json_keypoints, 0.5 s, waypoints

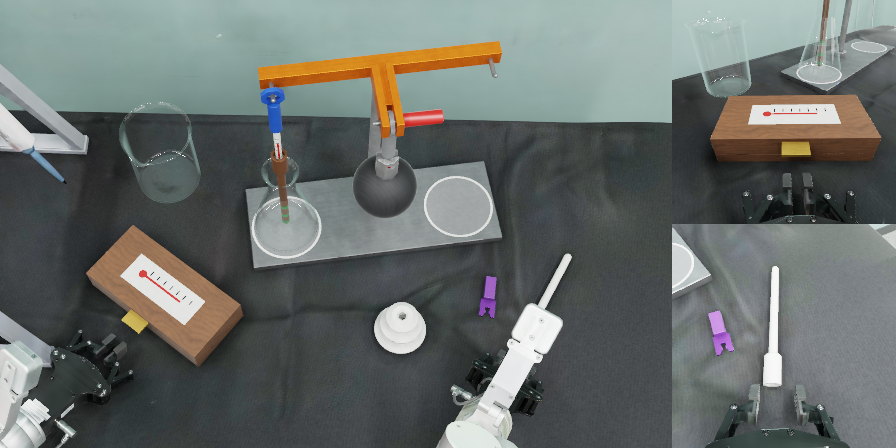R 470 -177 37, 66 -34 -67, -45 -89 1, 34. L 465 321 25, 81 -52 -28, -54 -84 -1, 10. Camera 106 15 1126, 45 3 -89, 7 -100 0
{"right": {"points": [390.4, -136.0, 117.1, 481.6, -152.8, 36.4, 457.5, -200.8, 36.9]}, "left": {"points": [368.1, 383.1, 59.5, 456.7, 308.1, 25.3, 473.1, 333.5, 25.6]}}

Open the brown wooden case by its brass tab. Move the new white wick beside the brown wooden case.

{"right": {"points": [415.2, -143.2, 108.4, 506.9, -159.3, 27.9, 482.2, -207.2, 27.5]}, "left": {"points": [389.2, 367.5, 52.0, 477.7, 292.5, 18.1, 494.1, 317.7, 18.2]}}
